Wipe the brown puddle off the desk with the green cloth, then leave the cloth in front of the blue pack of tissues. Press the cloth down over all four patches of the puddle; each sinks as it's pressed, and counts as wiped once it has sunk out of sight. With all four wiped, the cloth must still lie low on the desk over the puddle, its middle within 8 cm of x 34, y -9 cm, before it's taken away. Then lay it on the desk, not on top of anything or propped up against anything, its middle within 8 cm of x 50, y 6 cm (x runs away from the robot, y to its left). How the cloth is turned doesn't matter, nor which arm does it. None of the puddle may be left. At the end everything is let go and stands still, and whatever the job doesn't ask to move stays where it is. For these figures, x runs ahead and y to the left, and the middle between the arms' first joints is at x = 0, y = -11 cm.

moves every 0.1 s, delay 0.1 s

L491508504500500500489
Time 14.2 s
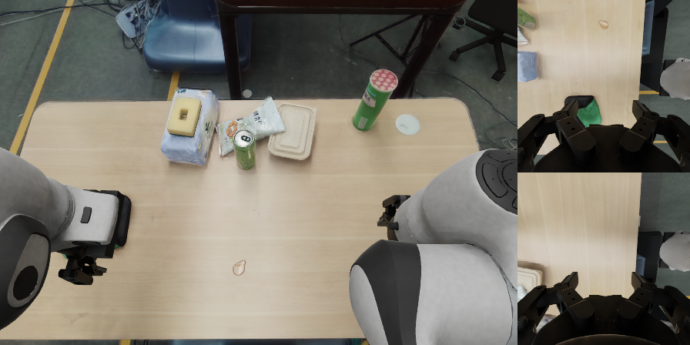C567 R552649279500600501499501400085e548566160 L427651282501600500497500400085e422565164

L483516509500500500489
L473526513500500500472
L465535516499501501482
L462539516498501502483
L461541517497501502480
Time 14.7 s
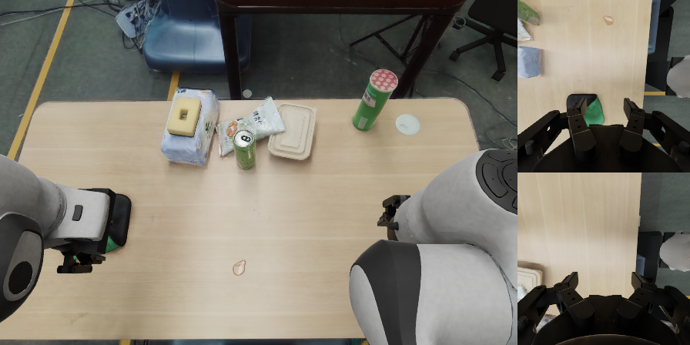C567 R552649279500600501499501400085e548566160 L422655285502600502498502400057e422564167

L461541518497501502482
L462539517498502502482
L462540517498502502476
L461540517498502502482
L463538516498502502483
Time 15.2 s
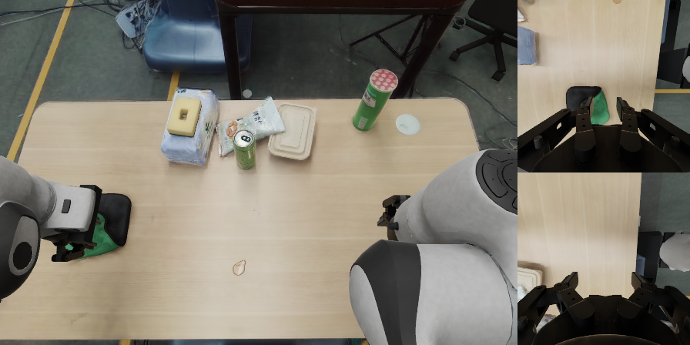C567 R552649279500600501499501400085e548566160 L411666290502600502498502400037e421560178

L463539516498502502480
L462540517497502502482
L463538517497501502483
L462540518497501503495
L462542518498502502500
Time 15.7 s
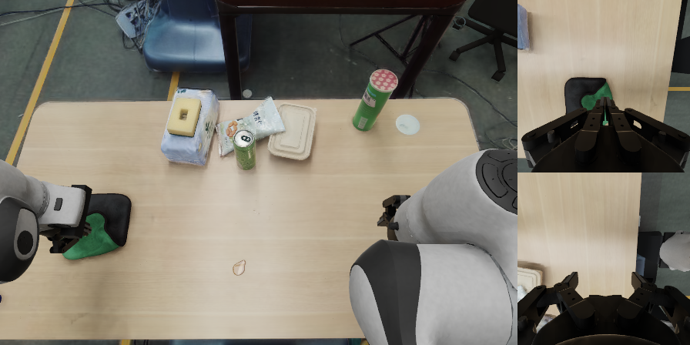C567 R552649279500600501499501400085e548566160 L399680296502600502499502400003e419558194

L464541517498502502500
L467541516498502502500
L471539515
L476535514
L480531512
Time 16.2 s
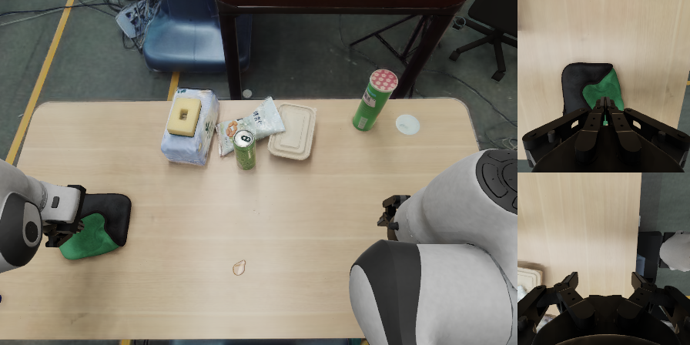C567 R552649279500600501499501400085e548566160 L388692300499600501497501400001e417559210

L484526510
L486522508
L488519507
L490517506
L491516505
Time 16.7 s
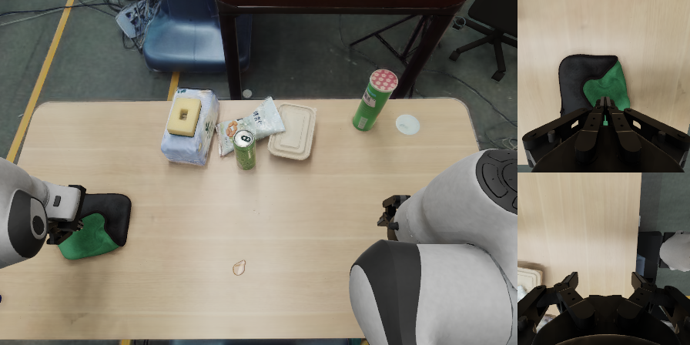C567 R552649279500600501499501400085e548566160 L384699303499600501497501400001e416561219

L491516505
L491516505
L491515505
L492513504
L494510503
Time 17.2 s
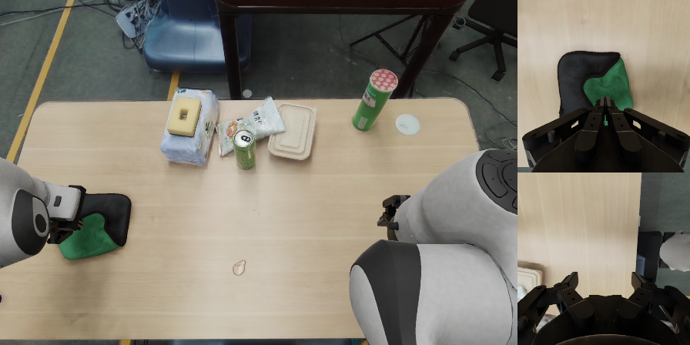C567 R552649279500600501499501400085e548566160 L383702304499600501497501400001e416562223

L495508503
L496507502
L496507502
L497506501
L499504501
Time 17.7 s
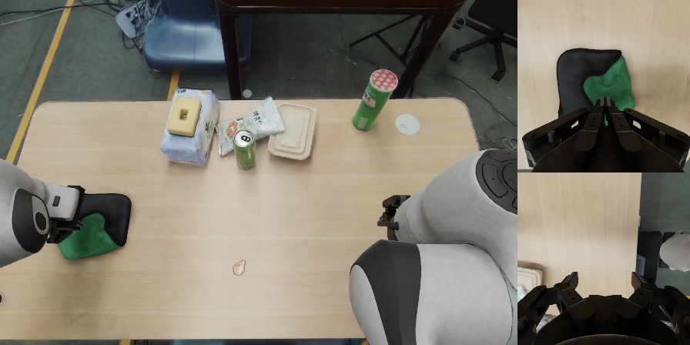C567 R552649279500600501499501400085e548566160 L381703304500600500497500400001e415563225

hold
L502499501
L502498501
L502498500
L501498499
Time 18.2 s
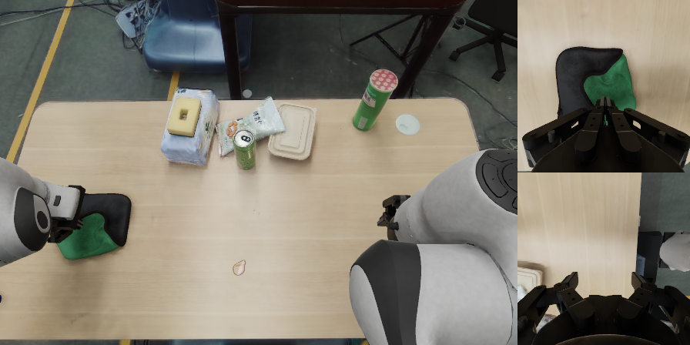C567 R552649279500600501499501400085e548566160 L381704305500600500496500400001e415563226

L501498499
L500498499
L501498499
L501498499
L501498499
L501498499
L501498499
L501498499
L501498499
L501498499
L501498499
L501498499
L501499498
L501500498
L501500497
L501501497
L501501497
L501500498
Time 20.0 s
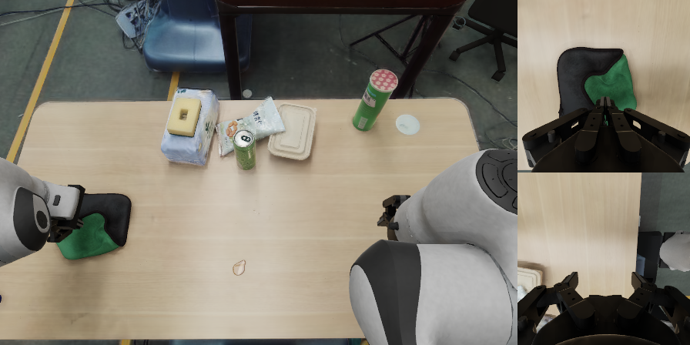C567 R552649279500600501499501400085e548566160 L381704305500600500497500400001e415563226

hold
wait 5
L497514499
L494528499
L492542500
L490553502
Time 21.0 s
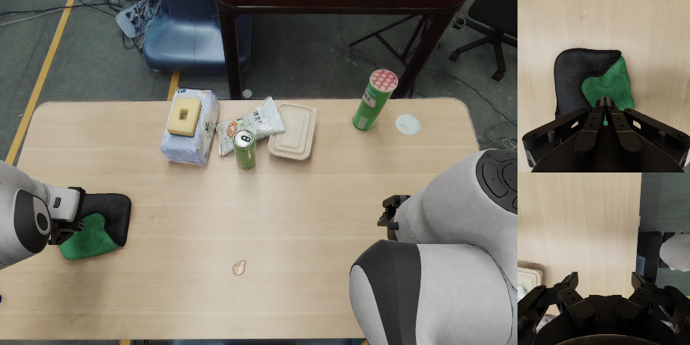C567 R552649279500600501499501400085e548566160 L382705303501600500498500400001e415563227

L490555504
L492552505
L498540506
L504528504
L518526498
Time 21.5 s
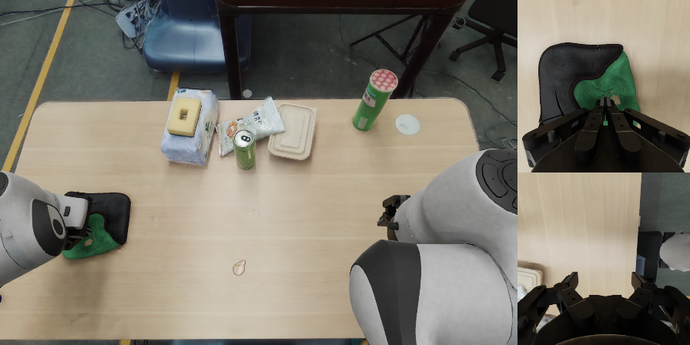C567 R552649279500600501499501400085e548566160 L381716303501600501499501400001e414567235

L531525493
L543525487
L553523482
L556520479
L559519474496500500499
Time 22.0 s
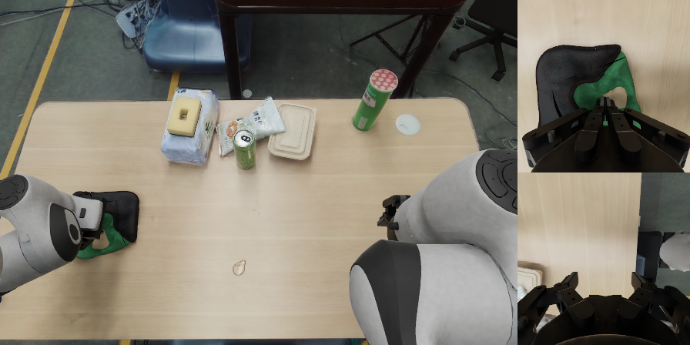C567 R552649279500600501499501400085e548566160 L390717303500600503497503400001e416567235

L559519472496501500499
L556519471496501500499
L554518471496501501499
L554518470496501501499
L553517470497501502499
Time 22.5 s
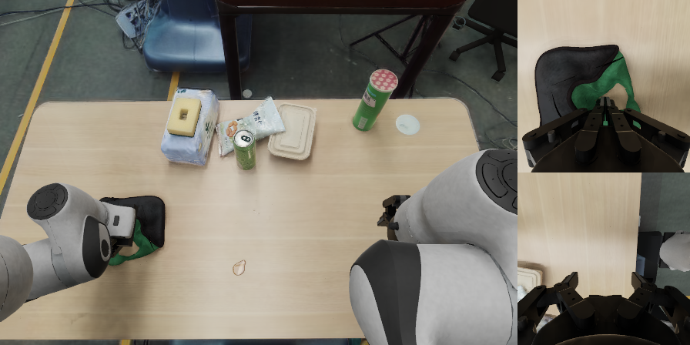C567 R552649279500600501499501400085e548566160 L409717298501600503498503400001e422565231

L553517470497502502499
L552516470497502502499
L551515471496502502499
L550515471496502502499
L550514472497502502499
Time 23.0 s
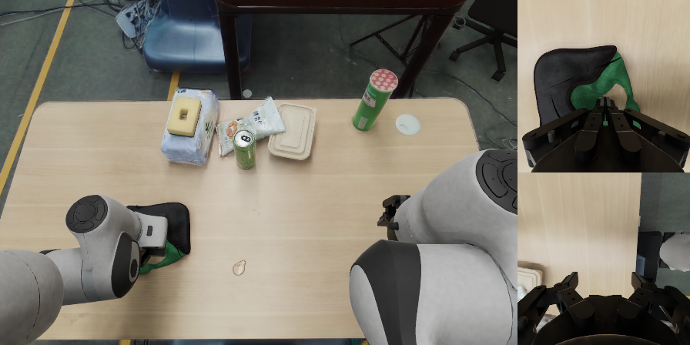C567 R552649279500600501499501400085e548566160 L426717293502600503499503400001e426563227

L549513473497503502499
L549512473498503503499
L549511474498503503499
L548511475498502502499
L548511476498502502499
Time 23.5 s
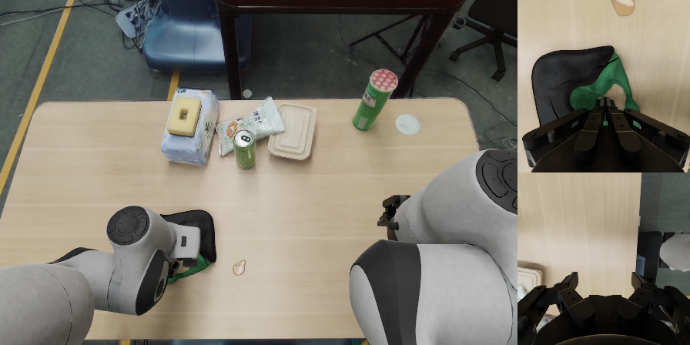C567 R552649279500600501499501400085e548566160 L445717286502600501499501400001e431562224

L548511477499502502499
L547511478499502502499
L548512478499502502499
L548513479499502502499
L547514481499502502499
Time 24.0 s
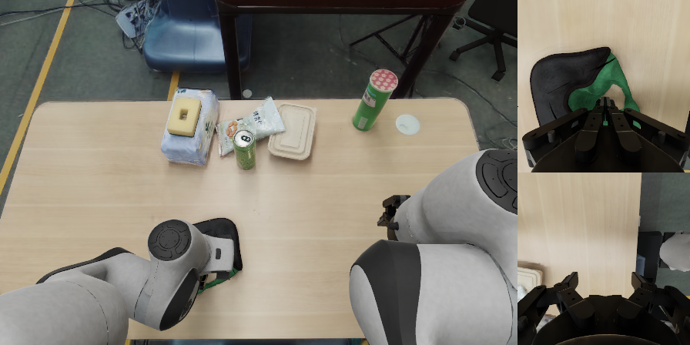C567 R552649279500600501499501400085e548566160 L463717280502600501499501400001e436562222

L548515483499502502499
L549516486499502502499
L539518492499502502499
L538519501499502503499
L539520508499502503499
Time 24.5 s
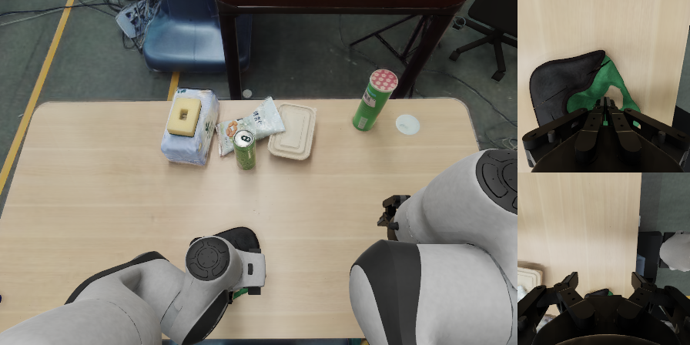C567 R552649279500600501499501400085e548566160 L479717273502600501499501400001e440563221

L534521522499502503499
L530521533499502503499
L513522540499502503499
L497523543499502503499
L477524534499502503499
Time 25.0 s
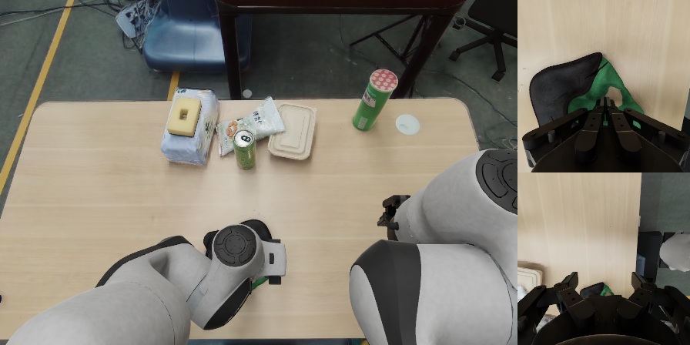C567 R552649279500600501499501400085e548566160 L488718279502600501499501400001e444565225

L463524524499503503499
L459524503499503503499
L462524486499503503499
L469523479499503503499
L480521472498503503499
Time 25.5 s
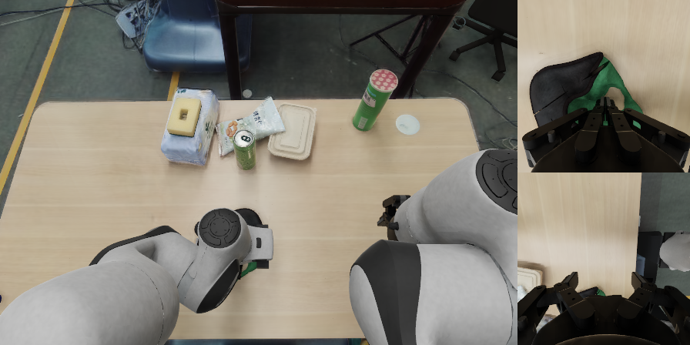C567 R552649279500600501499501400085e548566160 L482718286503600502500502400001e443566228

L488520469497504504499
L494520468497504504499
L498519470497504504499
L500518477497503503499
L501518484497502503499
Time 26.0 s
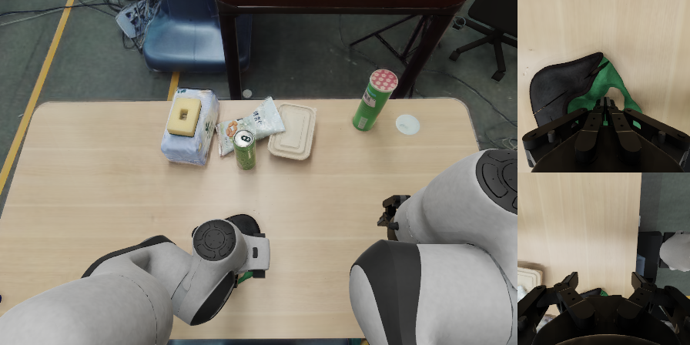C567 R552649279500600501499501400085e548566160 L480718282503600502499502400001e442565226

L502517489498502503499
L504517493498501503499
L505518495498501503499
L507518497498502503499
L507518498498502503499
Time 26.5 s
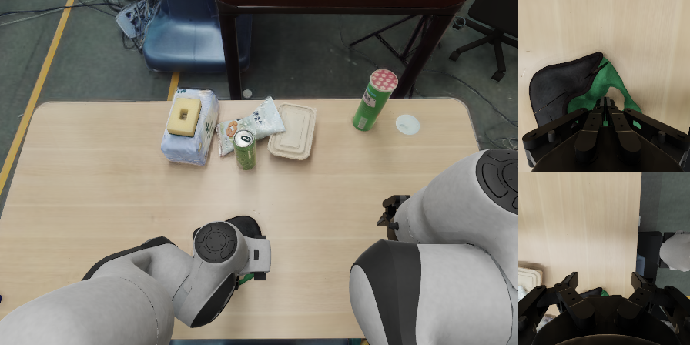C567 R552649279500600501499501400085e548566160 L481718281503600502499502400001e442565225

L507519498498502503499
L507519498498502503499
L506520498498502503499
L506521499498502503499
L500500500500500500499
hold
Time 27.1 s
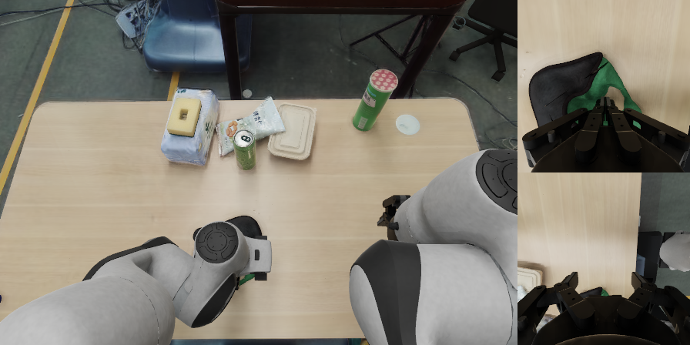C567 R552649279500600501499501400085e548566160 L481718281503600502498502400001e442565225

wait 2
L499502499
L499503499
L499503499
L499503499
L499502499
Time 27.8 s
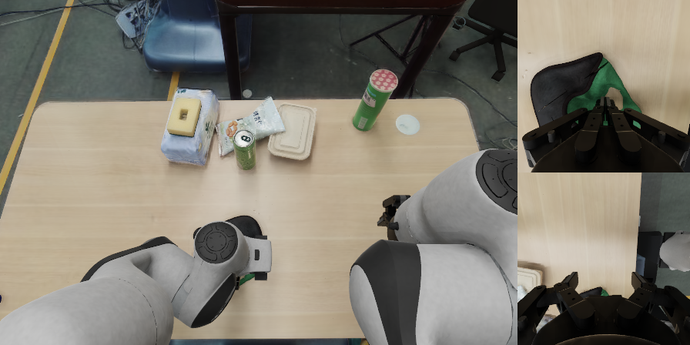C567 R552649279500600501499501400085e548566160 L481718281503600502498502400001e442564225

L499502499
L500502500
L500502500
L500502500
L500502500
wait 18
L494503507499501502499
L487506514498502503499
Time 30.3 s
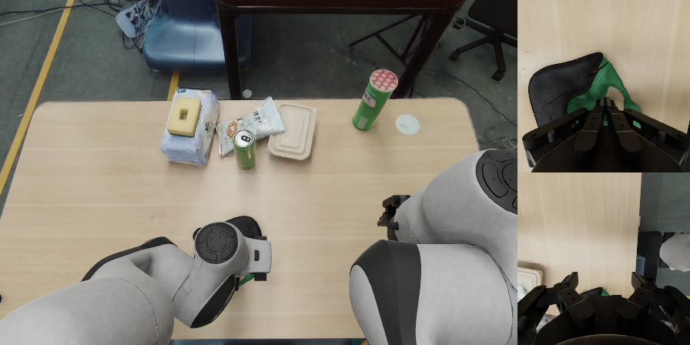C567 R552649279500600501499501400085e548566160 L481718280503600502498502400001e442565225

L477506524498501503499
L467506533
L464506535
L460506536
L460505536
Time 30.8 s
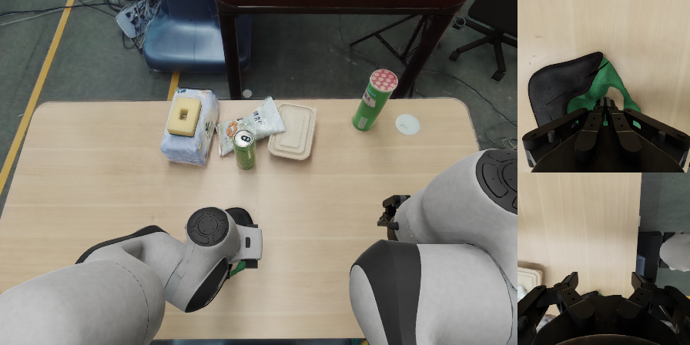C567 R552649279500600501499501400085e548566160 L474718288501600501499501400001e441565228

L464505532499503501499
L464504533499503501499
L464504534
L467504532
L468505531
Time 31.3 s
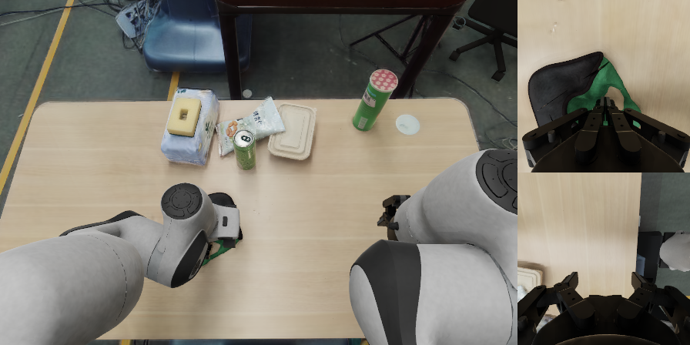C567 R552649279500600501499501400085e548566160 L462718299500600501498501400001e437567232

L471504528
L475504525
L478504522
L482503519
L487503514
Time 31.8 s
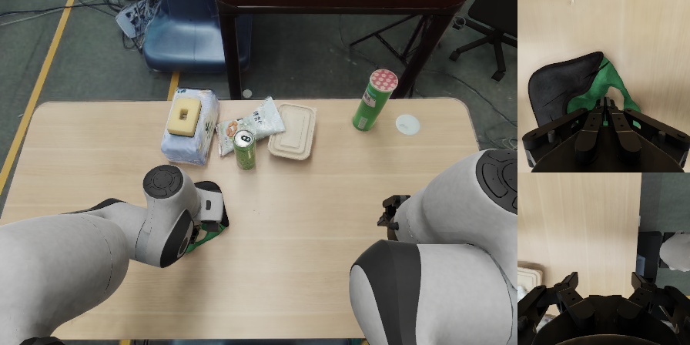C567 R552649279500600501499501400085e548566160 L453718307499600501498501400001e435568236

L488502512
L489502511
L489502512
L488502512
L488502512
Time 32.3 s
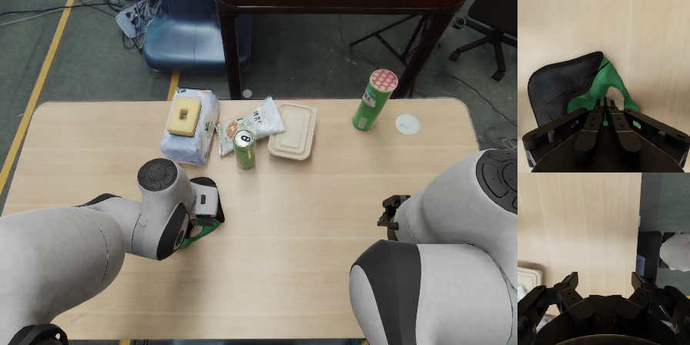C567 R552649279500600501499501400085e548566160 L450718310499600501498501400001e434569238

L489502511
L492502509
L494502507
L495501506
L496501505
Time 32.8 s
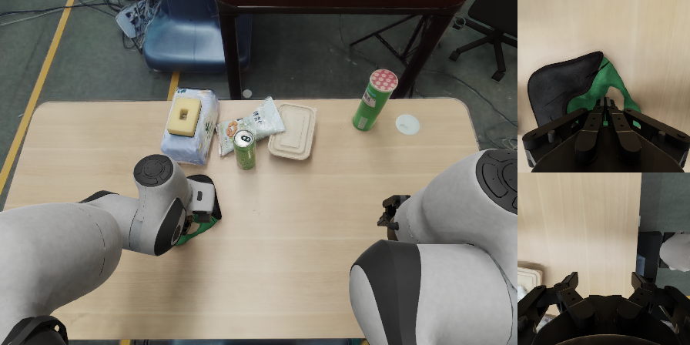C567 R552649279500600501499501400085e548566160 L448718312499600501498501400001e434569238

L500500500500500500499
hold
hold
L500499500
L500498500
L500498500
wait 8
L500486500
L500473500
L500452498500500500533
L501431497501500500533
L502414492502500499540
L503426492503500499540
L503424485503500499540
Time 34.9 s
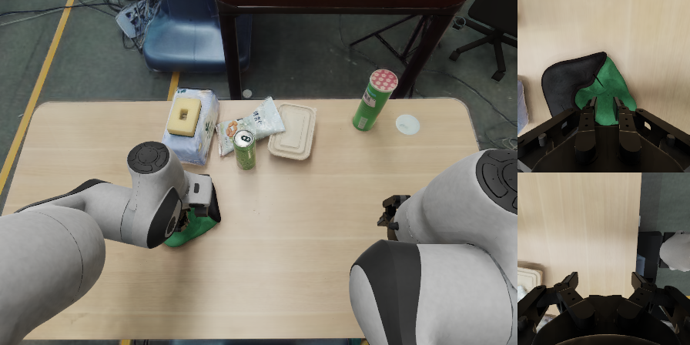C567 R552649279500600501499501400085e548566160 L447707312498600499498499400032e432565230

L503433478503501499540
L503438473502501498535
L504453477502501498523
L504466482502501498512
L504478487
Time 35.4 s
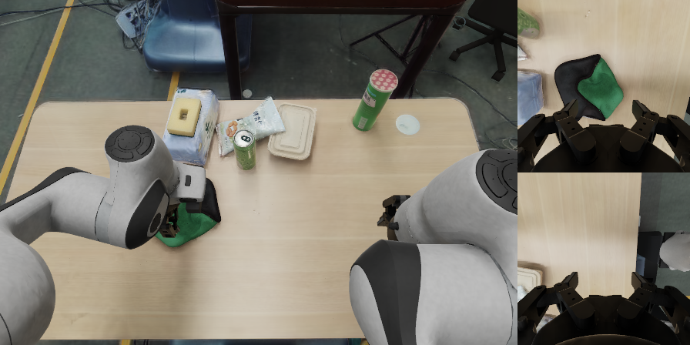C567 R552649279500600501499501400085e548566160 L447689308498600499498499400084e427560214

L504485490
L505488492
L505487493
L504486494
L503487495
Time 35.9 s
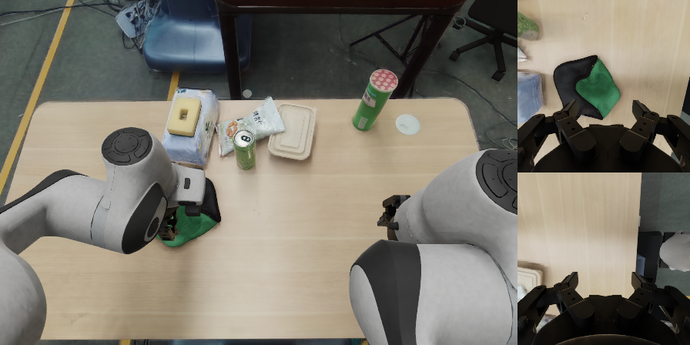C567 R552649279500600501499501400085e548566160 L448687306498600499498499400085e426559211

L501490497
L500495498
hold
L500503501
L500504502
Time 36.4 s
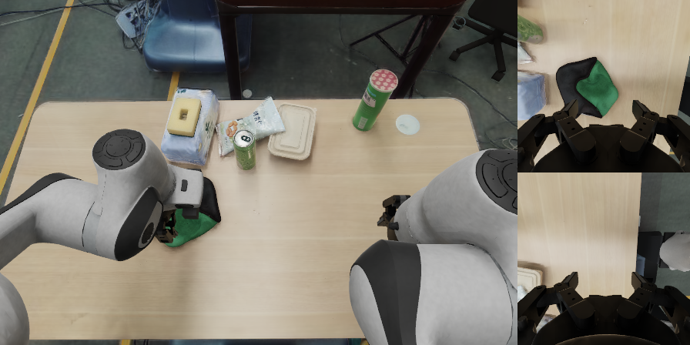C567 R552649279500600501499501400085e548566160 L448683304499600501497501400085e424558206

L501503503
L501503503
L501503503
L501503503
L501503503
L501503503
L501502503
L501501504
L501500504
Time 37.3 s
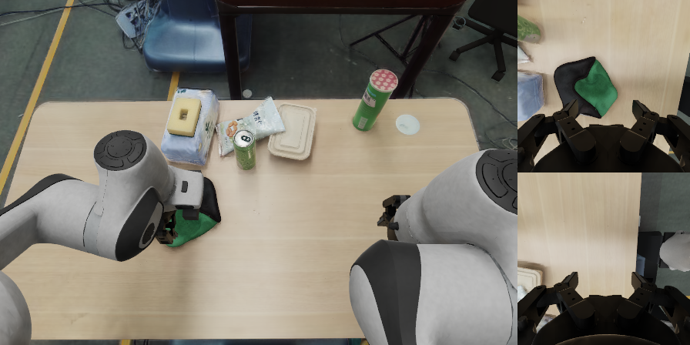C567 R552649279500600501499501400085e548566160 L448684304499600500497500400085e424558207

L501500504
L501500502
hold
hold
hold
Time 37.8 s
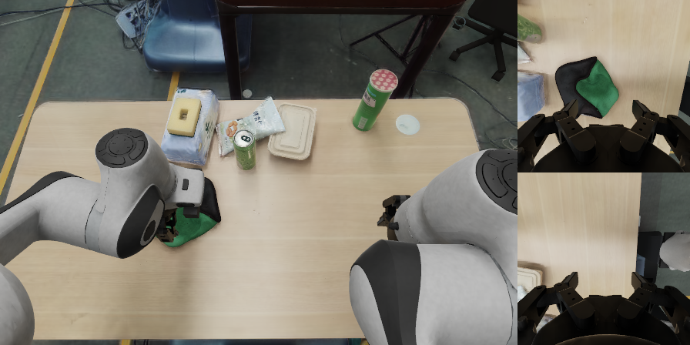C567 R552649279500600501499501400085e548566160 L448684305499600500497500400085e425558208

hold
hold
hold
hold
hold
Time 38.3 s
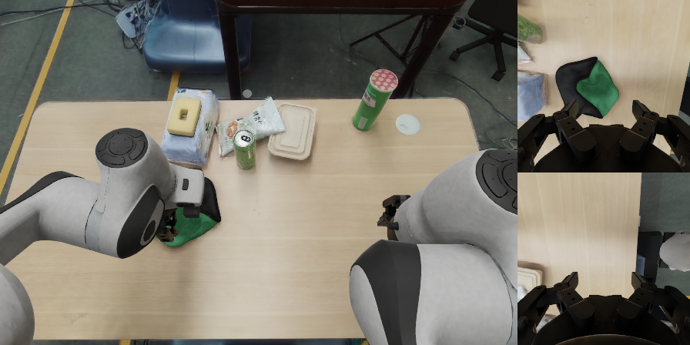C567 R552649279500600501499501400085e548566160 L448684305499600501497501400085e425558208

hold
hold
hold
hold
hold
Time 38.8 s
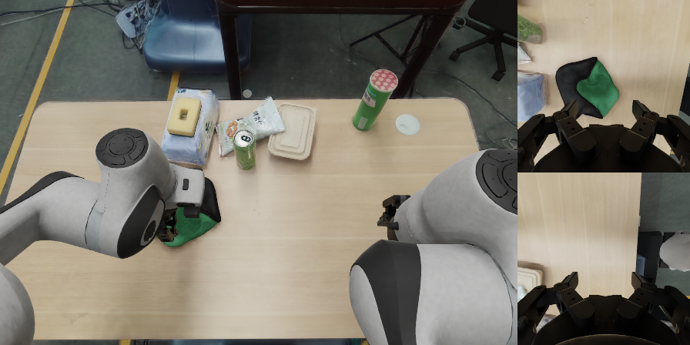C567 R552649279500600501499501400085e548566160 L448684305499600501497501400085e425558208

done
